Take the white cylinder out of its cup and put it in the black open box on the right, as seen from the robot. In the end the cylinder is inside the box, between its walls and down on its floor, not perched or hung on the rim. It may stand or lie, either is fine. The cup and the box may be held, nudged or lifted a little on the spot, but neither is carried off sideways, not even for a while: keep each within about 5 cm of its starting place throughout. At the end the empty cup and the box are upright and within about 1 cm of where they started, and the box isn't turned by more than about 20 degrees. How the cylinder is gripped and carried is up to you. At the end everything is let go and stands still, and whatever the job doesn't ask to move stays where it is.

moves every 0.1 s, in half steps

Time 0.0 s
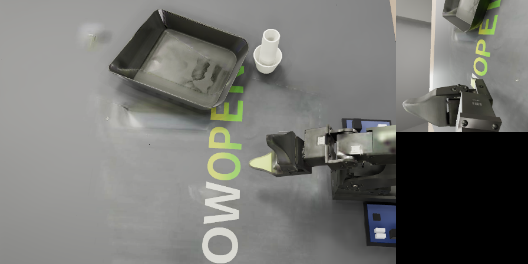C562 R510623306415551512448415492076

R500500502502500500500
R497496508508502499500
R495496518516508499500
R494494527522512498500
R495492535528514494500
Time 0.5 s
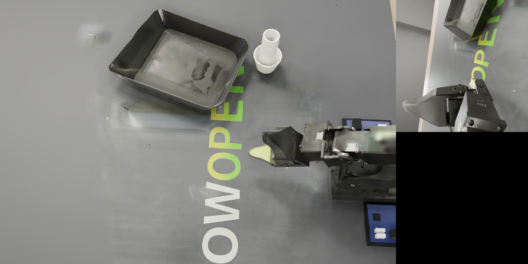C562 R510623310418552524443419483076

R497492542531516492500
R500492548535520489500
R504494552537520483500
R508494556537522479500
R515496559534522477500
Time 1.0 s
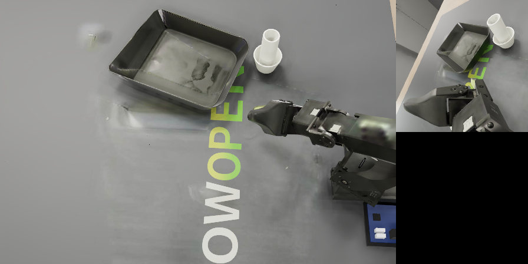C562 R512622323434552554427438470076

R521498559534522473500
R526500554530520472500
R530500550526520472500
R532500546522518472500
R529500540518516475500
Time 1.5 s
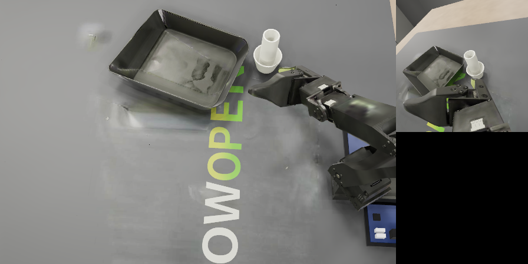C562 R520623336460552576409469473076

R527502532512514479500
R522502522509510485500
R511500513505506492500
R503500508
R500498506
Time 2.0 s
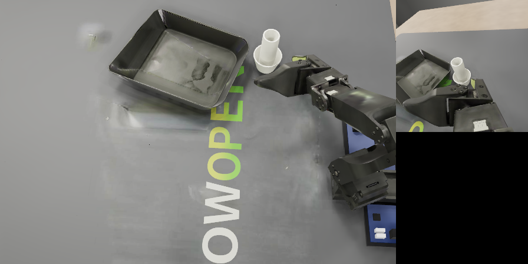C562 R523623339470552580405479477076

hold
hold
hold
R495500510507492487482
R489504519512482475482
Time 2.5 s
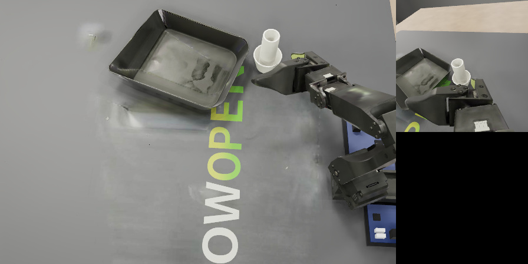C562 R523623341470551580405487472070

R488504525512480473471
R486504525512480473478
R484504523509484481477
R483502519505490492485
R483500513504492498484
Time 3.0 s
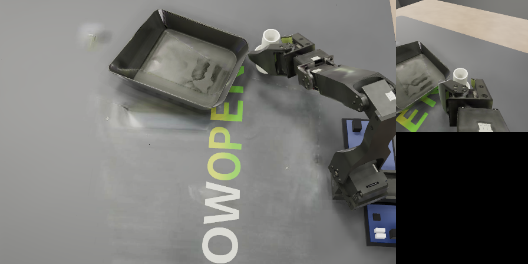C562 R520625347469551580408506461038

R483502509502492500489
R488502505502494500474
R492498501502496500478
R494498498500496500483
R496500498500498500489
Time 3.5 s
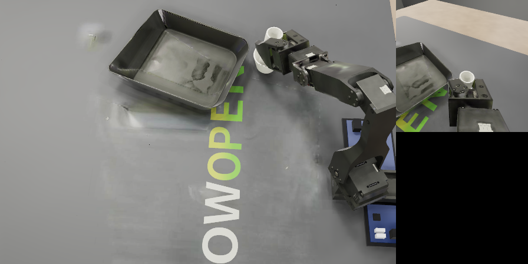C562 R519625348468550580409506460021

R494498498502498500489
R494498498500498500489
R496492502
R496486506
R496472504
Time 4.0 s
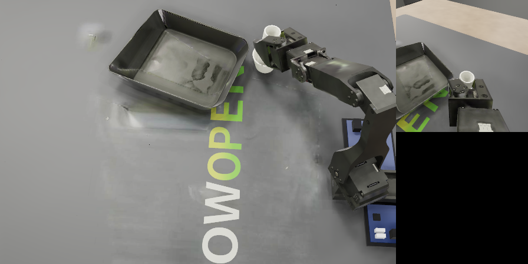C562 R518624348468553578409506458021

R498462502
R498446500506500504490
R500442498
R500460500506500502490
R500484500
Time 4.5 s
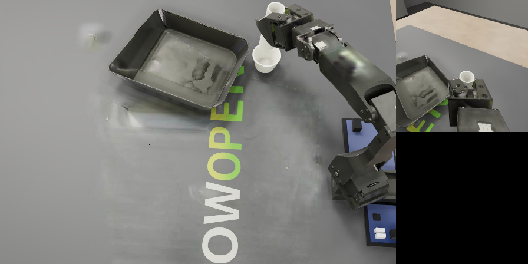C562 R518614348467552579409506458021

hold
hold
R500496500
R500496500
hold
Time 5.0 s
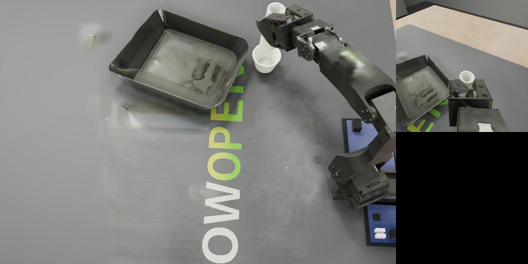C562 R518614348467552579409506458021

hold
hold
hold
R474498496500486502490
R449498490500472500490
R435500489500466500490
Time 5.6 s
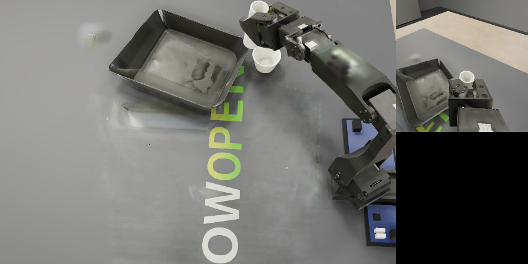C562 R511612346456549575416506446021

R431504487498466498490
R457502493500480500490
R459506493500482500490
R445514490498476498490
R447524492498478500490
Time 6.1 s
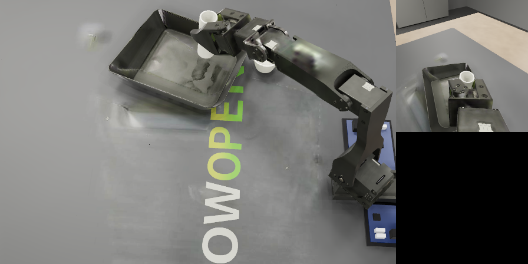C562 R497614344440550563430506429021

R462532495500484500490
R478540496498492498490
R488538497
R496538498
R500536498
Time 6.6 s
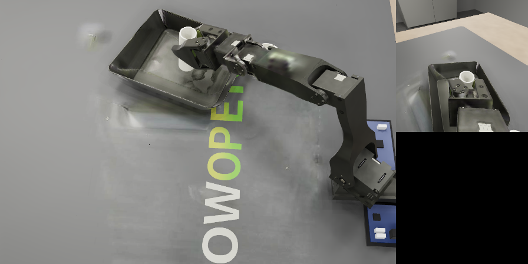C562 R492621343436548560434506425021

R502528498
R502522498
R502514498498500498514
R502510498498500496512
R502508500498500498510
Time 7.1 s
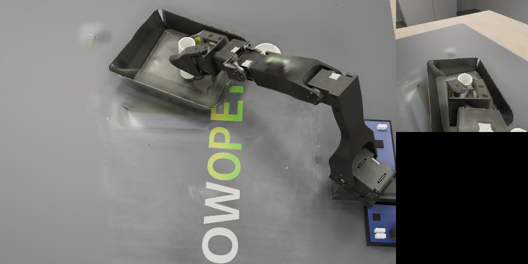C562 R492623343436548560434506425029

R502508500498500498505
R502508500
R502508498
R502508500
R500506500
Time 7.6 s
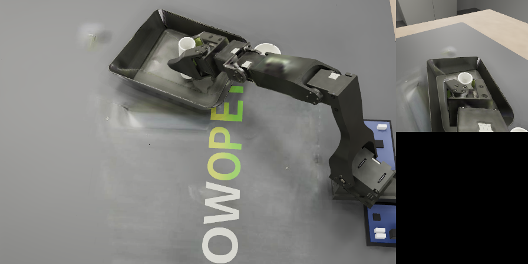C562 R493624343436548560435506425032

R506498500498502498511
R512492501500504500511
R521478492500506500511
R531462486500506502506
R535452481
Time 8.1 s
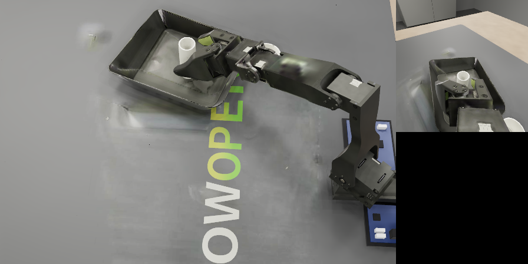C562 R497619340437549560434506425044

R536450477
R521468488
R508492499
R504502502
R504500504
R504500502
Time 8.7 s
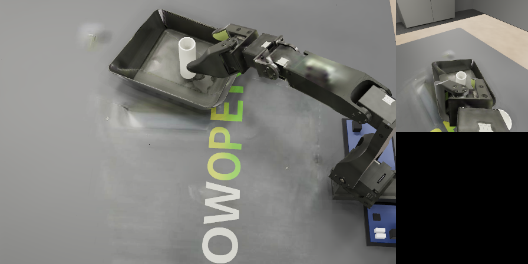C562 R500613338437548561433506426044

hold
hold
hold
hold
hold
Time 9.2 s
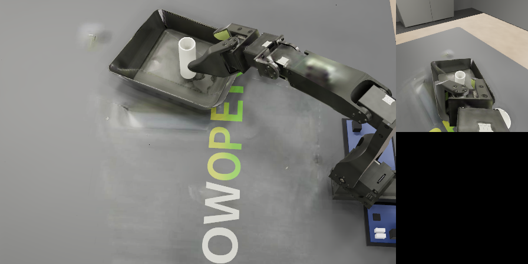C562 R500614338438549561432506427044

hold
hold
hold
hold
hold
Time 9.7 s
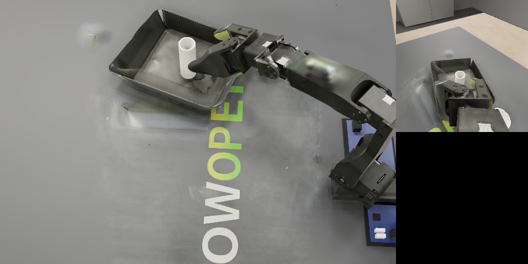C562 R500614338438549561432506427044

hold
hold
hold
hold
hold
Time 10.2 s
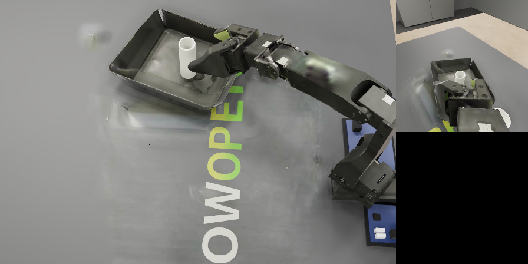C562 R500614338438549561432506427044

done
